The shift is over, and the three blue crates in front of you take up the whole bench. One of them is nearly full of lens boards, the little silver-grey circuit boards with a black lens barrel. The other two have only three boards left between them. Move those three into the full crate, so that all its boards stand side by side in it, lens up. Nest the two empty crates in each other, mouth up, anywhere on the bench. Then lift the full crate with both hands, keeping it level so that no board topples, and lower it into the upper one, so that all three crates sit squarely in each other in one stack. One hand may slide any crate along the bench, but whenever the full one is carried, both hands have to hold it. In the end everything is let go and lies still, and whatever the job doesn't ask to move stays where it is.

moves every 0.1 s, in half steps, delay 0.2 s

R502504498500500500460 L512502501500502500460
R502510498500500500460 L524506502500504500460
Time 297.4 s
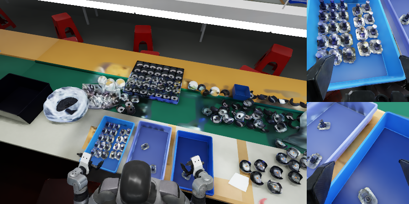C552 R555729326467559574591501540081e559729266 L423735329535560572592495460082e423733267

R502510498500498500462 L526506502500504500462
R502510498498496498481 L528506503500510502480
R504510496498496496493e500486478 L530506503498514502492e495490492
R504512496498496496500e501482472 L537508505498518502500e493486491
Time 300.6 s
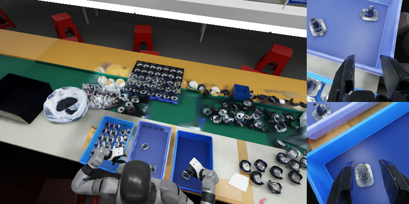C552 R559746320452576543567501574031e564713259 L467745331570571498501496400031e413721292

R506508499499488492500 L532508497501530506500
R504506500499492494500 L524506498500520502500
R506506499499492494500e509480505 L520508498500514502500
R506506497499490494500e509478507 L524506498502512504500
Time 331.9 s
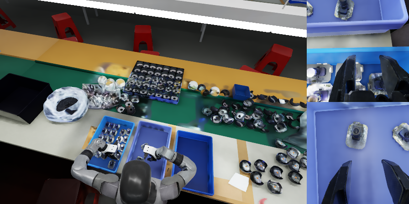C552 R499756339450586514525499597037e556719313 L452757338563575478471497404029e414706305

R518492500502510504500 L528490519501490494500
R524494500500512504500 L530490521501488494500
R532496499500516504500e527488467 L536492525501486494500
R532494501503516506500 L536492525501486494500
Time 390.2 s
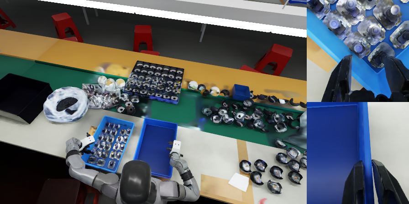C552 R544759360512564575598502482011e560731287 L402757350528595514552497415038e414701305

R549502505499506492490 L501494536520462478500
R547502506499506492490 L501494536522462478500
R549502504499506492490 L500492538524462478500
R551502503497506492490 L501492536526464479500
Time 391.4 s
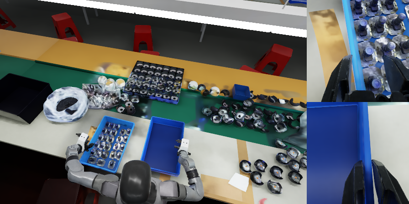C552 R557759363513564575598503481011e563727286 L400758363530572562591498458038e412704300

R536500501499506492490e500502500 L500490524516486495500e499514492
R534500501499506492490e498502500 L500490524516488495500
R536500501497506492490 L502488526514490497500
R534500499497506492490 L503484528514492497500
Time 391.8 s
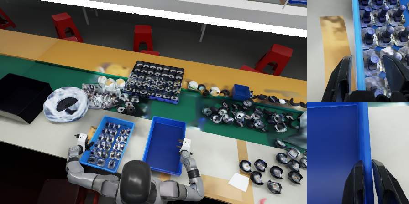C552 R560759364513564575598503480011e564726287 L399758365526565571595498468038e412706299

R532500499497506492490 L502492520512492497500
R532500499499506492490 L504494518512494495500
R530500497499506492490 L501492514508496497500
R530500497499506492490 L503494514506498497500
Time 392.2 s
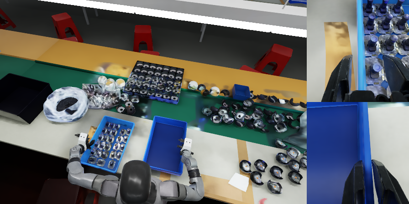C552 R561759364513564575598503480011e564726287 L399757368523561576596499473038e412707299

R530500497497506492490 L497494512
R532500497497506492490 L499494512
R530500497497506492490 L499494512
R530500497497504492490 L499496512
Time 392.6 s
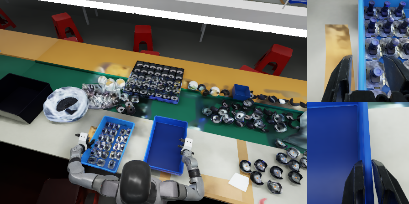C552 R562759365513564575598503480011e564726287 L399757370522559577597498474038e412709300

R530500497497504492490 L501498512
R530500499499506492490 L499498510
R530500499499506492490 L499498510
R530500499499506492490 L499498512502500498500
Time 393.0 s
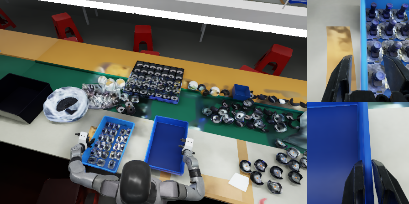C552 R563759365513564575598503480011e564725287 L398757371521559578597499474038e413710301

R530500497497506492490 L501498510
R530500497497506492490 L501498508
R526500496497506492490 L501496506
R526500496497506492490 L503498506
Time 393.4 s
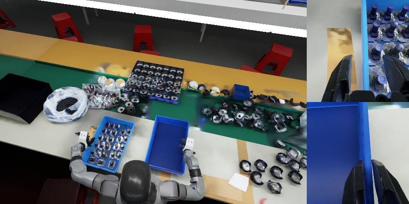C552 R565759365514564575598503480011e564725287 L398757373521559578597498475038e413711303

R524500496497504492490 L502498504
R524500496497504492490 L504496504
R520500496499504492490 L502496504
R514500497499504494490 L504496504
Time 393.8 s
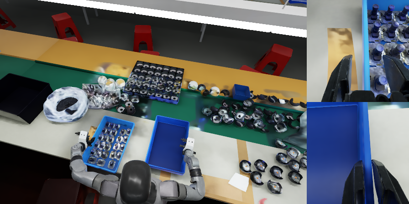C552 R566759365514564575598502479011e564725287 L398758373521559578597498475038e414711303

R510500497 L502496504
R504500500
hold
hold
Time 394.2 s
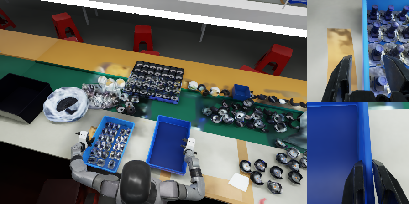C552 R568759365517564575597500478011e565725287 L398758373522559578597498475038e414711303

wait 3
L500502500502498500500
L500506500
L502508500
L500506500
L496508498
L496508498
